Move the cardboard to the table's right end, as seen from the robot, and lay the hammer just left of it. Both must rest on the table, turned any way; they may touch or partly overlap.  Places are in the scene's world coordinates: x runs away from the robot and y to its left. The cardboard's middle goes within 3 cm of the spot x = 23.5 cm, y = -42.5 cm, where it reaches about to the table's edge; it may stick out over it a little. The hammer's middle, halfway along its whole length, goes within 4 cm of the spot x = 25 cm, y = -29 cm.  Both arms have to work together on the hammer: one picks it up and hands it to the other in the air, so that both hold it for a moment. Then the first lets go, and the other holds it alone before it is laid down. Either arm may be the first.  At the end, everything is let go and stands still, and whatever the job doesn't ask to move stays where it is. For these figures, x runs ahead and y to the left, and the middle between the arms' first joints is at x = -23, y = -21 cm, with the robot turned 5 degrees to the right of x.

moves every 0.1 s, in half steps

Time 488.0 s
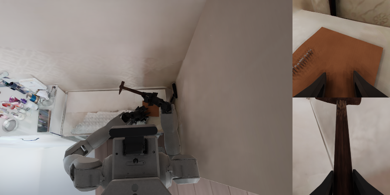C569 R491784368423532555535449579026e544813241 L505837352580546538542502409038e382798259

L553516514
L549518514
L544518512e548520510
L530518507e538516506
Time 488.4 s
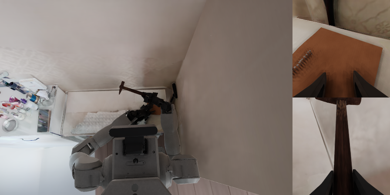C569 R491784368423532555535449579026e544813241 L516837356580546538542502409038e391801263

L524518503
L520516501
L516516505
L514516505
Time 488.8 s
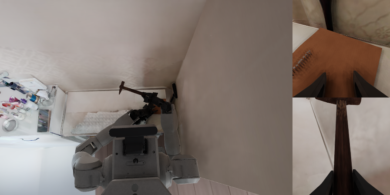C569 R491784368423532555535449579026e544813241 L520837357581546537542501409038e395803264

L510518502
L508518500
L508518500
L508516502
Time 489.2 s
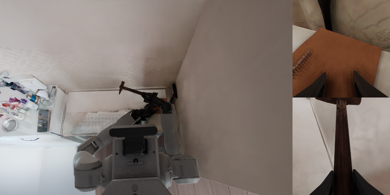C569 R491784368423532555535449579026e544813241 L523837357581546538542501409038e398804265

L504516500
L498518500
L496518498
L496516498
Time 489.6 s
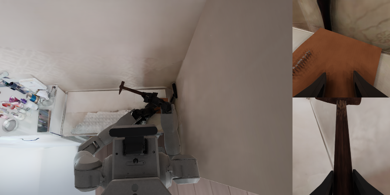C569 R491784368423532555535449579026e544813241 L524837358581546538542501409038e399804266

L496516496
L496516498
L496514498
L494514498
L494512498
L494512498
L496512498
L496512498
L496512498
L496510498
L496510498
L494512498
L496510498
L496510498
L494492498
L494470498
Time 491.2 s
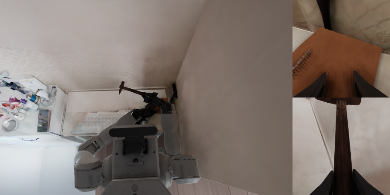C569 R491784368423532555535449579026e544813241 L524837357579548537542501409038e398804266

L466468490
L441466487
L440470491
L440472493
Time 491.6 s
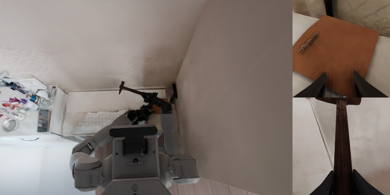C569 R491784368423532555535449579026e544813241 L513837354578552536542501409038e389801262

L440470489504500494500
L447470486504502492500
L441474485504502494500
L434474489e450478464
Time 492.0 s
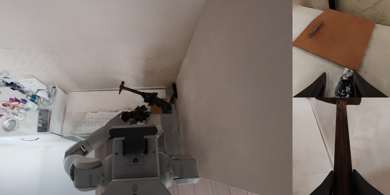C569 R491784368423532555535449579026e544813241 L501835351578551536542500409038e380797257

L436476491504500496500e454478464
R506524490492508502490 L441474485504500494500
R511550482482514501490 L439474481504502494500
R511562476478516503490e494496450 L441474483504502494500
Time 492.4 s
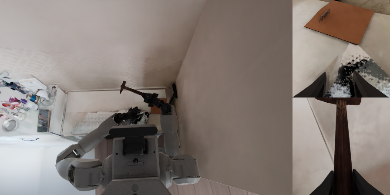C569 R492788367426535558540454579026e543813237 L487835347578551536542500409038e370792250

R509568472476514503490 L436470495504500496510
R511566472476516503490 L436464497504500494510
R507560476478514503490 L444460497506502494506
R507560476478516505490 L442460497506502496516
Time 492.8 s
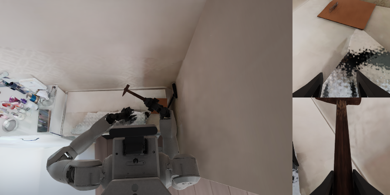C569 R494800362432543559550468581026e541812228 L474832346578551536542500409051e361784246

R509564474478516505490e494492458 L440456501504502494515
R511562474478516505490e502492460 L444454503504502494508e463462478
R511564472476514503490 L440456505506500496515e463462478
R509566472476514503490 L442458499506500494515
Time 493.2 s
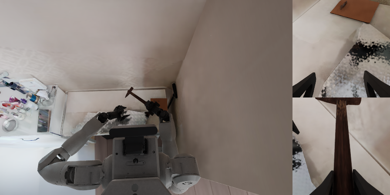C569 R497810359437550560559479578026e540811221 L461828348577551537543500410068e354778243

R507562474478514503490 L450460494504502494508
R507560474478514505490e495492470 L442462497504502496515
R511564474478516505490e499492472 L440454503506502496515
R511562474478514503490 L444454503506502496508
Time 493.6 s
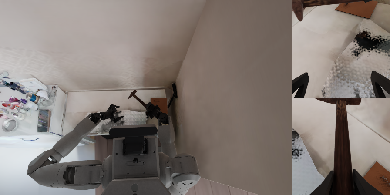C569 R499822354444558559569493572026e537809216 L447824346578551537543499410089e346767240

R505560476482508501490 L472468501504502496500
R501552484488506503490 L500476500504502496500
R503546488492506504490 L516476503504504494500
R500530492496504502490e514498491 L520476501504504492500
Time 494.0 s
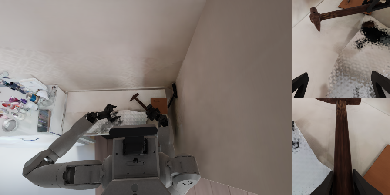C569 R500832352447562558573499568026e535808213 L442823346578552536542500409089e343763239

R496524494e526500495 L516474505506502494500
R496524492 L516474507506502494500
R500524494 L512482503504502496500
R498520496 L506490502
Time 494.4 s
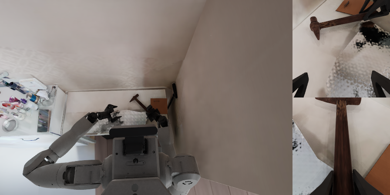C569 R500836351447562557573499568026e538808212 L444821345579550536542500409089e343763239

R498518496 L502492502
R498518496e520500501 L500494502
R498518496e522500501
R498516494
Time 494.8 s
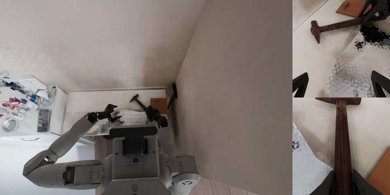C569 R500838352447562558573500568026e540808212 L445821346579549536542500409089e343763239

R500510496
R500508496
R498508496
R498508496
R498508496
R500508496
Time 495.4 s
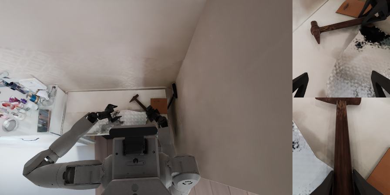C569 R500838352446561558573499568026e540808212 L445821346579549536541500409089e343763239

R500506496
R500506498
R500506498
R500504498
R500504498
hold
R500502500498500500517
R500502500498500500517
R502498500500500500515
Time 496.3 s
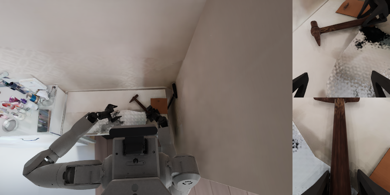C569 R500839352446562557573500568040e540808212 L445821346579549536541500409089e343763239

R498488498
R504466496500504500500e508498492
R510446492500508500500e505496486
R515428489508512504521
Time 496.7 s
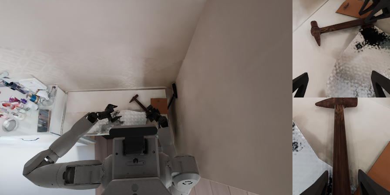C569 R501833351448562559575500566046e540808211 L445821346579549536541500409089e343763239

R519428483512514507521
R521428477512514511539
R519422475513514513530
R515446487510510506516
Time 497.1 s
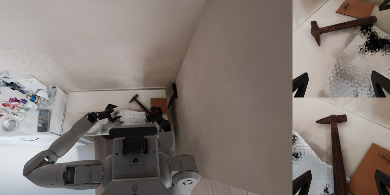C569 R505820347450554568581500559088e536805203 L445821346579549536541500409089e343763239

R504476494e505496488
R502496500e512500499
R502492502
R502490504
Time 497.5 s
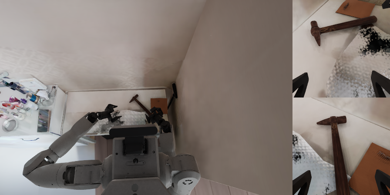C569 R505819346450554568581501558089e536804201 L445821346579549536541500409089e343763239

R502490504
R502492502
R502494500
hold
hold
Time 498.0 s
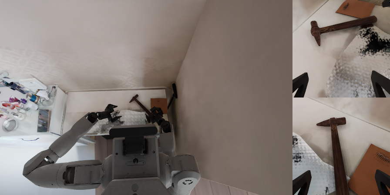C569 R505819346450553569581500558089e536804201 L445821346579549536541500409089e343763239

hold
hold
hold
hold
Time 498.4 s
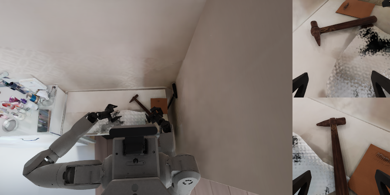C569 R505818346451553569581500558089e536804201 L445821346579549536541500409089e343763239

hold
hold
hold
hold
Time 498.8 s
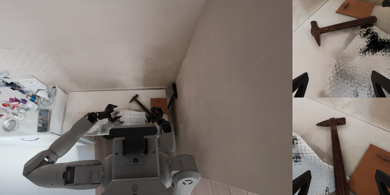C569 R505818346451553569581500558089e537804201 L445821346579549536541500409089e343763239

hold
hold
hold
hold
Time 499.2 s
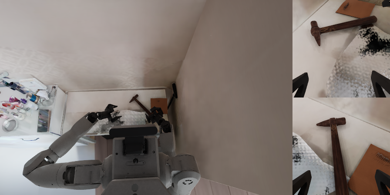C569 R505818346451553569581500558089e537804201 L445821346579549536541500409089e343763239

done
